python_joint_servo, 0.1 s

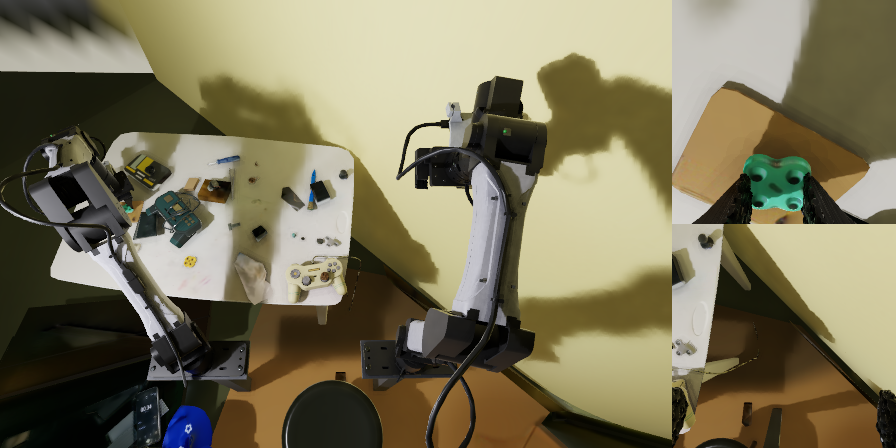R joints -12 77 99 -84 -7 -11, 278 -265 312, 47 3 -88, 1 -100 -3, 94. L joints 34 137 114 -66 0 -2, 385 489 21, 1 0 -100, 58 -81 0, 27. Camera -137 -45 862, 49 -3 -87, -1 -100 3
right.servo_j([-0.216, 1.349, 1.724, -1.469, -0.125, -0.192])
right.gripper.move(0.094)
left.servo_j([0.590, 2.394, 1.994, -1.159, 0.005, -0.035])
left.gripper.move(0.027)

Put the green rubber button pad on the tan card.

left.servo_j([0.599, 2.398, 2.023, -1.192, 0.008, -0.017])
left.gripper.move(0.023)
